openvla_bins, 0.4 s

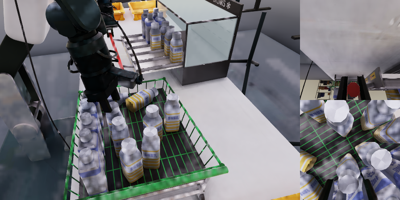R -110 6 585, 23 79 56, -31 61 -73, 46. L -225 -366 1164, 18 98 9, 96 -19 19, 15. Camera 575, -3 -77 -63

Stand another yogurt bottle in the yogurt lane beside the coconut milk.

130 138 136 128 128 128 15 128 128 128 128 128 128 0
